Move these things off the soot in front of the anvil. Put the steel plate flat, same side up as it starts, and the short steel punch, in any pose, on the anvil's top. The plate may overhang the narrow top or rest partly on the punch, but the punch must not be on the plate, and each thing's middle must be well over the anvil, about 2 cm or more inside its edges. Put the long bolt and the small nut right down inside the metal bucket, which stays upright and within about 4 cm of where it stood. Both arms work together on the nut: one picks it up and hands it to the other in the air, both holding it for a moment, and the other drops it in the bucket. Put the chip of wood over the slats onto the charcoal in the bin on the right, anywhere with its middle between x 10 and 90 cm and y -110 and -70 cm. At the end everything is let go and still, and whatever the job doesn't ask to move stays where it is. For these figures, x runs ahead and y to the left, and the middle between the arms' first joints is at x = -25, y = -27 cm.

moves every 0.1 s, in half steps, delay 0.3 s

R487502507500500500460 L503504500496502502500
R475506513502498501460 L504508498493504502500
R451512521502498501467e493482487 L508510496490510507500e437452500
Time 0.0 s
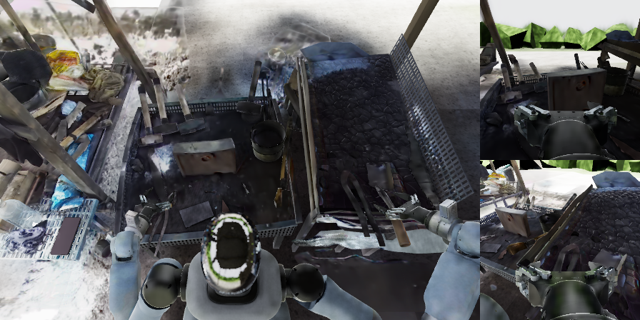C556 R636736363459558571587501549103e621726239 L414776396526529592596499473104e402784241

R439514526503498502486e491474483 L511516496485512509500e418434502
R439518524500496500495 L508522493484510511500
R438518525500496500500 L508522493485510509500
R432516529502496501500 L509518495484512508500e434438517
R430516529503496502500e496472495 L509520495483514509500e426424521
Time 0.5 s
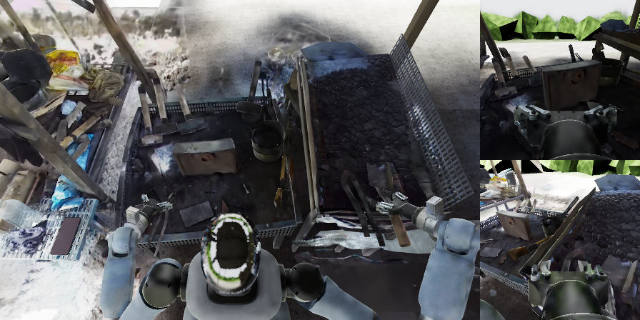C556 R627738369458556572587502549061e620723237 L416779395531538587594501466104e391776243

R454510517e495456494 L504516495490508507500
R457518513 L506516495491508505500
R447516523500498500500 L512520494485512509500e448434525
R428518528502494501500 L514522495483512509500e436416534
R454512517e504480505 L505518496490508507500
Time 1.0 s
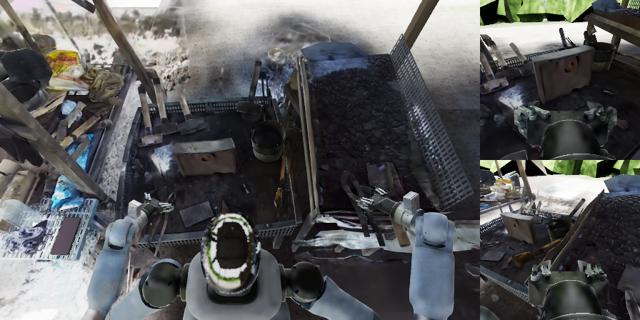C556 R613741375456554572586502551060e620720236 L419783393536550579590503457104e378764247

R452512516e504474505 L505522496491508505500
R447518523500498500500 L514526495487512507500e461438538
R428520525 L521530496485516509500e454422550
R453514515 L508522499490510507500
R452514513 L513530500491510505500
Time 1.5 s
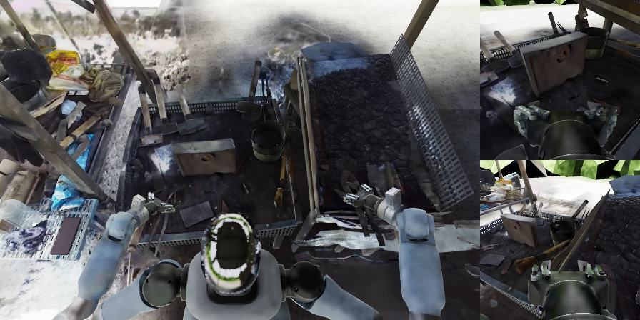C556 R601745381455553572585502552060e621717238 L422788392540561569586503448104e368751254

R443518522500496500500 L526542502491516505500
R425522523499492502500 L532552502488518506500e469432570
R455514513e509492517 L516534499491510505500e481444548
R454516510498498499500e508490519 L512542497494512505500
R445520519498498496500 L521554499495518504500
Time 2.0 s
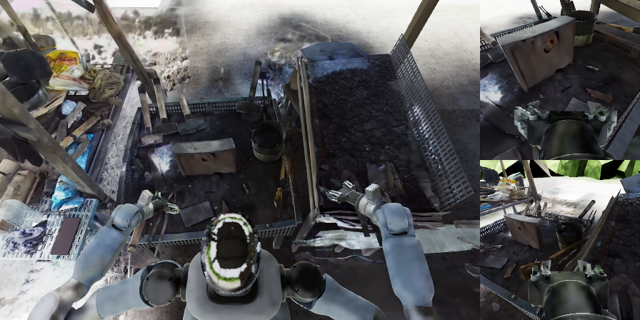C556 R587749387453553571584502554060e624718243 L428796392544569557578502438104e360738266

R424524520497494498500 L525568497492522507500
R453516512 L512546497494512505500
R454520507 L506546492495512504500
R445526513497498498500 L509556492495518504500
R425530513494492498500 L507568488494522505500
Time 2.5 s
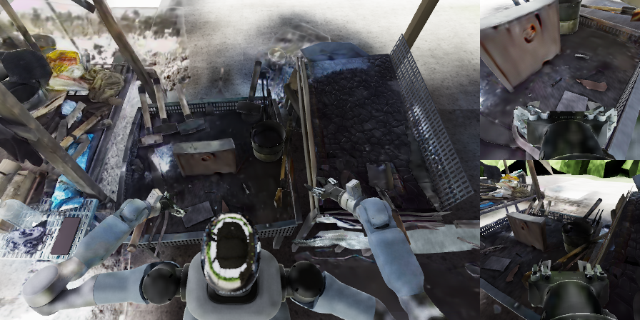C556 R574753391453554569583501556060e628717251 L434807393548574547568502427104e356726281

R454518507497494498500 L500544493496512505500
R457522507497498498500 L499546489494512505500
R446530511495498496500 L507558488494518505500
R425536508494494498500 L503570487495520506500
R456522504 L499548489496512505500
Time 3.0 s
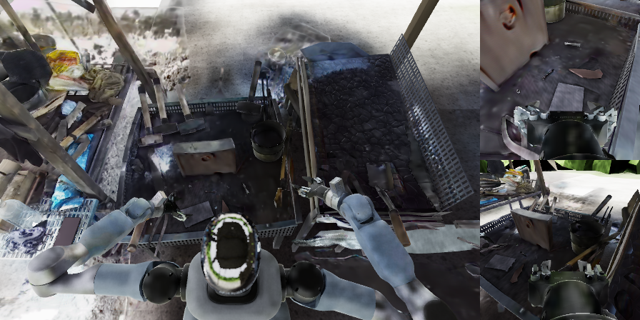C556 R562758395452557567582501557060e631718260 L436819391552577538557502418104e356720293

R456524501495496496500 L505546494495510504500
R447532507494498495500 L520556500496516505500
R429538504492496497500 L520568500495516506500
R457526500495496496500 L510546497495508504500
R458526498495496496500 L498518499
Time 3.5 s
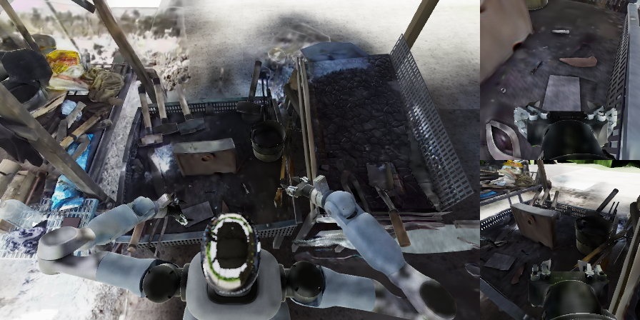C556 R550765398453560565581501558060e634720272 L439831389554579528544501410104e358716308

R449534504494498495500 L497504500
R431542498492496494500
R458528498495498496500
R458530496495498496500
R453538499494500495500e488490574
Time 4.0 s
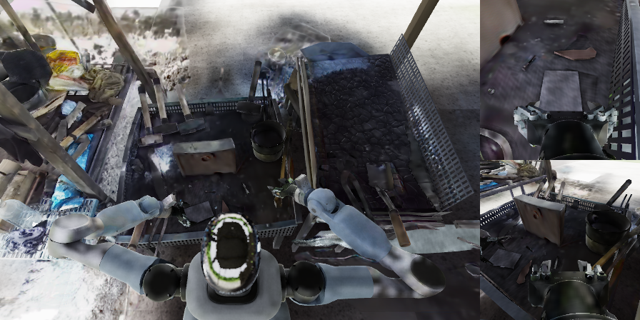C556 R536773399455565561581501559060e635722289 L441839389554581523540500408104e362716318

R435546493492498494500e483484591
R464524498496498495500
R462526494495498496500
R455540496494502495500
R442550491492500494500
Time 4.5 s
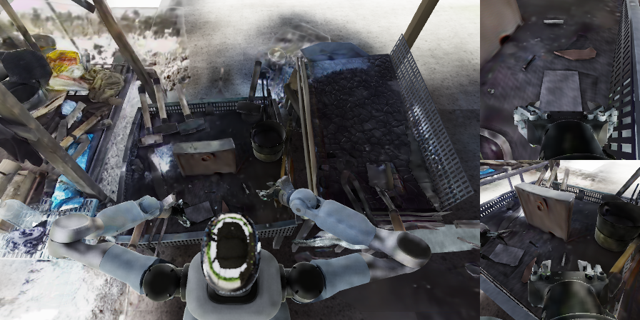C556 R525782399458570557580500560060e632722307 L441839389554581523540500408104e362716318

R466532494495500496500e477484556
R468534493495500496500e474480553
R462542494495502494500
R449552488493502492500
R470534492
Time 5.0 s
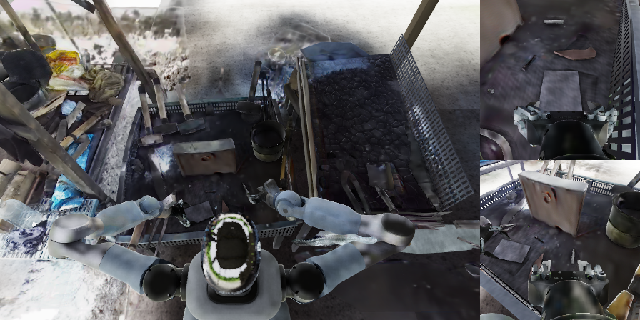C556 R514791397461575554581500559060e627721323 L441839389554581523540500408104e362716318

R470536490497502498500
R465548490496504495500e451500563
R450560479493502492500e436502577
R475534493496502495500
R475536491495504496500
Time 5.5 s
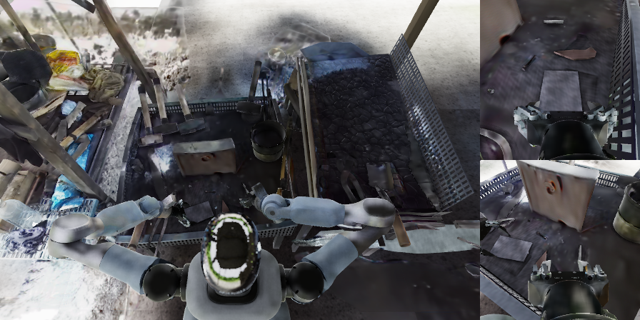C556 R505801395466578552582498557060e618723338 L441839389554581523540500408104e362716318

R469550488496506495500
R456562479495504494500
R477540490496504495500e454504537
R476540492496504495500e452500536
R471550495496506495500
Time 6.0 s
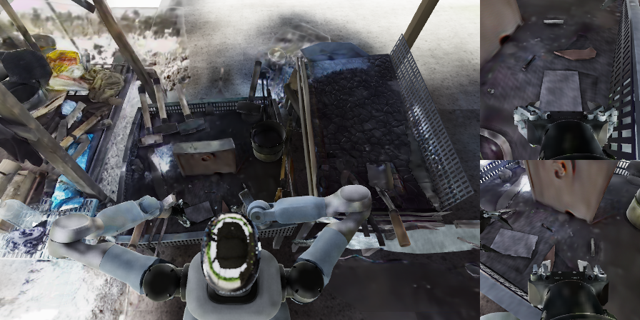C556 R495813392471582550584496554060e604726352 L441839389554581523540500408104e362716318

R467558487496506495500
R482542494498504496500e451504528
R484536498498502496500e455490526
R488532509498504496500
R488532506498504496500
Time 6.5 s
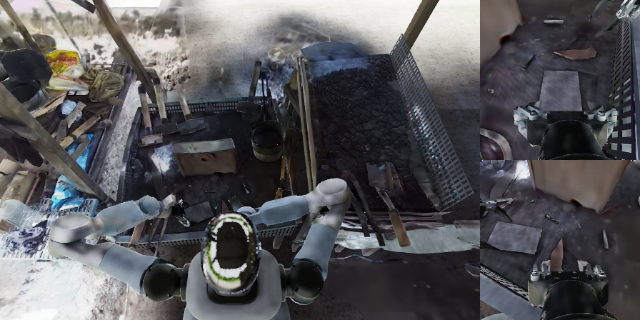C556 R488826388477585548586494550060e590731362 L441839389554581523540500408104e362716318

R494526505
R493522502500502497500e468486516
R495518504e468478516
R494510505501502498500
R498512503
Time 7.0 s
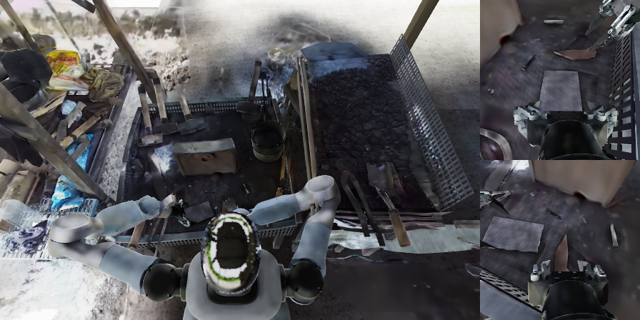C556 R485832389481586548587493548060e582732366 L441839389554581523540500408104e362716318

R496512502
R496512502e482492507
R496512502498502499500e478488509
R498506503
R499502504
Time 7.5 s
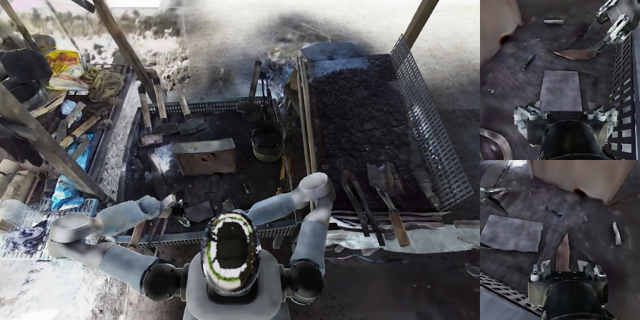C556 R484835390482586548588492547060e577730368 L441839389554581523540500408104e362716318

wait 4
R499502502 L502500501
R498502503 L503502502
R499506504500498500500 L505502506503502500500
R498508506 L508502509
R500508507498496499500 L508504509
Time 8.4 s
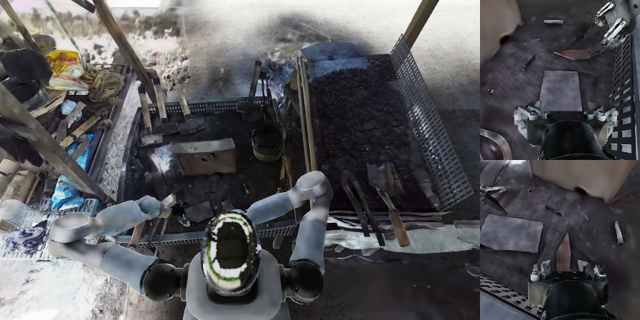C556 R484836390483586548588492546060e575729369 L441839389554581523540499408104e362716319

R499506504e495490504 L506502505
R502506507 L505502506
R500506507501498498500 L507502508500502500500
R500508507 L508502509
R499506504 L508502506
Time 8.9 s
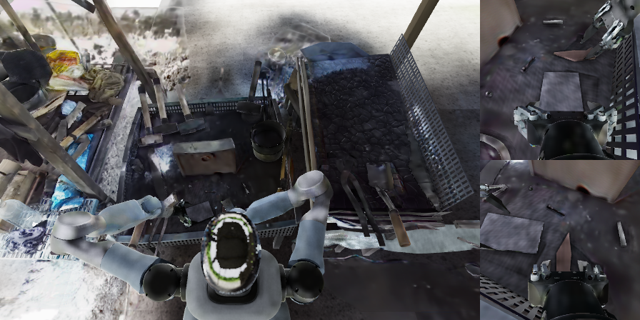C556 R483838391482587547587492548060e574728369 L443840390554581523539500408104e363716321

R500508503500498500500 L506504505
R499510502 L507504508
R500512503 L508504509
R500510503 L507502508500502500500
R500510500 L504506505
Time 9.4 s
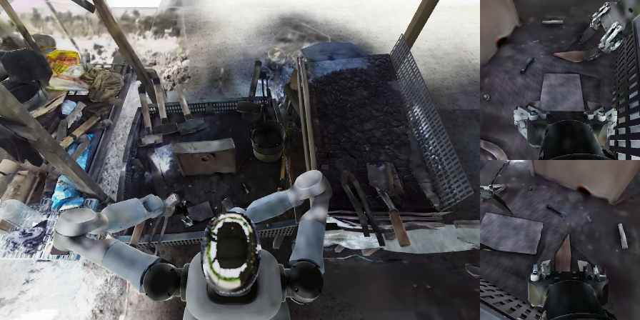C556 R483839393481586547587492549060e574728369 L444841392554581522538500407104e364716324

R500510497 L502508504
R500510497 L502510501
R500508500 L503506502
R500508500 L502506504
R498508499 L500508503
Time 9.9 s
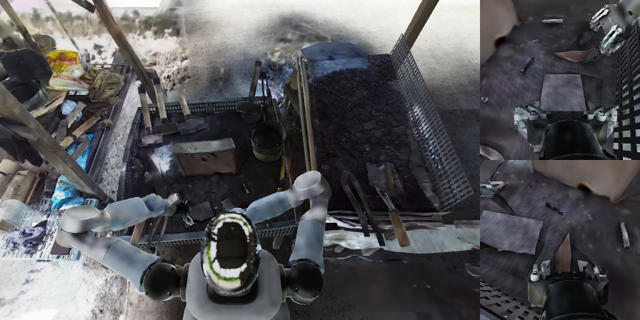C556 R483842393482586547586492550060e573729369 L445843393554581522537500407104e365717327

R498506499e493494502 L499508502
R500508500e493494502 L502508501
R503510500 L500508503
R504514498 L500508503
R500500500 L500500500
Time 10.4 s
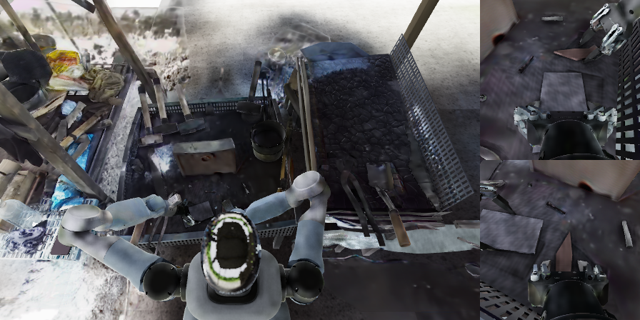C556 R482843393481586547586492550060e572730369 L446845393554581522537500407104e366718328

R500500500500500500500 L500500500
R500500500
hold
hold
hold
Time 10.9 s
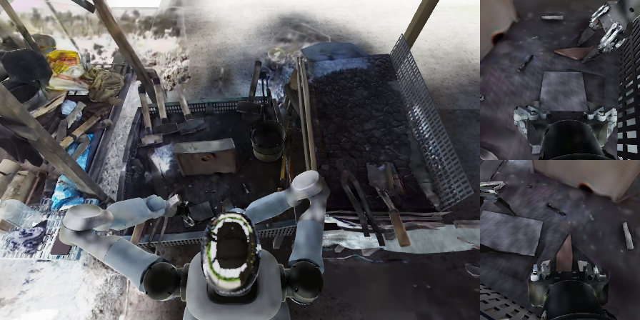C556 R482843394481586548586492550060e571729370 L446846393554581522537500407104e366718329

hold
L500502500
L500506500
L500508500
L500500500
L500500500
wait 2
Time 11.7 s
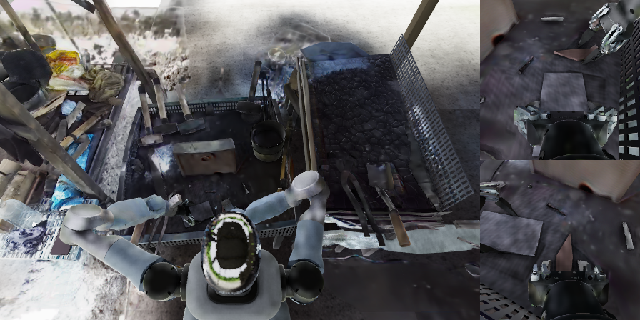C556 R482843394481586548586492550060e571729370 L446846393555581522537500407104e366718329

hold
R500500500500500500460 L500500500501500498460
R500498500500500500460 L500500500501500498460
R501500498500500500460 L498504499500500500460
R501500498500500500461 L498502499500500500460
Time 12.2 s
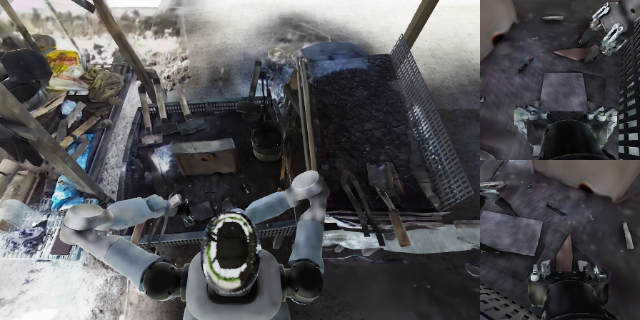C556 R482843394481586548586492550055e572729370 L447845393555581522537500407102e366718329

R500500500500500500461 L496502499500500500460
R500500500500500500461 L496502499
L498502499
L497502500
L498502499
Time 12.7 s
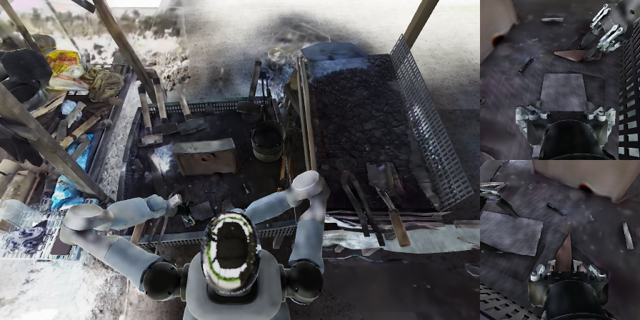C556 R482843394481586548586492550040e572729369 L447845393555580522537500407100e366718329

L498502499
L497502500
L498502499
R503486500 L498490499
R504470501 L498476499
R518438516501504498490 L503440510
R528412529503508500490 L515408527
R539402545504508501490 L521390551506502495490
R546406548503508500490 L521386564506502495490
R554408554504510498490 L518388572506502495490
R554410554506510499490e557458468 L517392576506502495490
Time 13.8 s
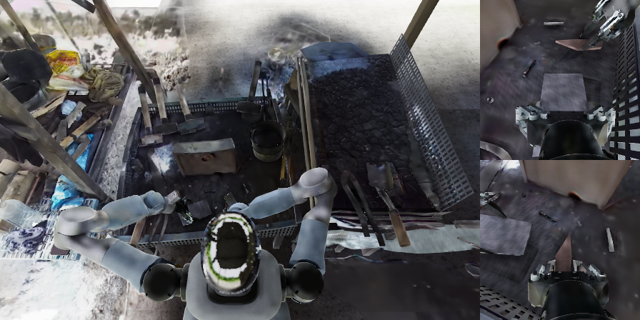C556 R488831397484586548588491546040e578721368 L445836394553582520537499407100e364714324

R559412555506512499490e558462464 L514392577506502495490
R560414556504512501490 L514390577508502493490
R562414558506512499490 L510388569509502495490
R563414556506514499490 L508386562511504496490
R566414556506514499490 L506382558510504493490
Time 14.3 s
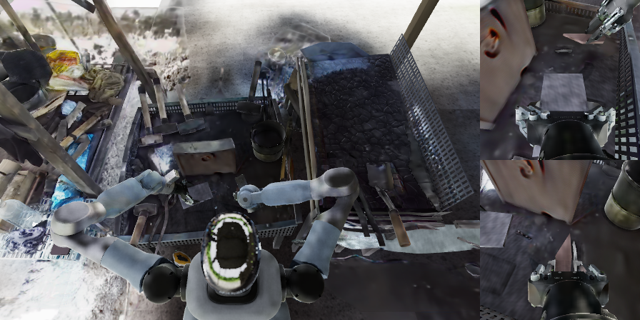C556 R503810409490586550592489537040e592708360 L448813408556580520536499407100e365708325

R569412555506514499490 L503378558510502493490
R572414550507514500490 L496388570509498495490
R573412546507516500490 L496394578508498496490
R564426534506514502490 L493418578506496499490
R552434530506510502490 L494438576503492500490
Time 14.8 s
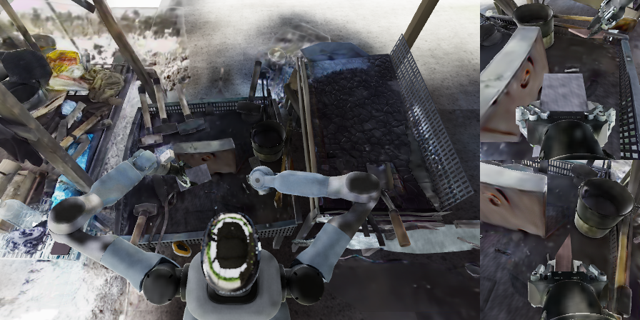C556 R520790421497585553596487526040e603699350 L447789421558578523534502406100e368702326

R550442523504510501490 L496450570503492500490
R531458519504508501490 L499462547
R533460516504508501490e509480479 L501470551501496498490
R546454515504510501490e515478471 L501476564498494499490
R560444521507512500490 L499472577500492500490
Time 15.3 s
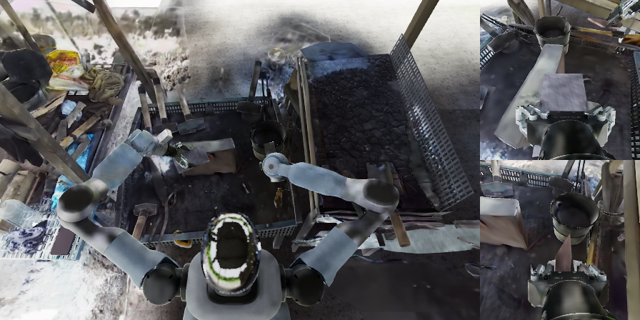C556 R535774427502583556598488515040e610694340 L445776437556579526538503408100e374697335

R539466512504508501490 L498474552501494498490
R538468509503508500490 L500494546501494498490
R551462509503510500490 L504514551498494499490
R563450516506514502490 L503522558499492502490
R541468512504508501490e508486476 L502506540
